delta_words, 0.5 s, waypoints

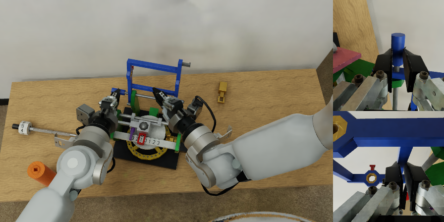R -32 814 428, -56 20 80, -6 96 -28, 10. L -142 839 433, 18 45 87, 9 -89 45, 16. Camera 1214, 0 91 41, 100 0 0

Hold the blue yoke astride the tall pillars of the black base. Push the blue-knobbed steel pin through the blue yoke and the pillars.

R right 0 tipaway 0 close 10 L right 10 near 2 tipaway 0 close 16
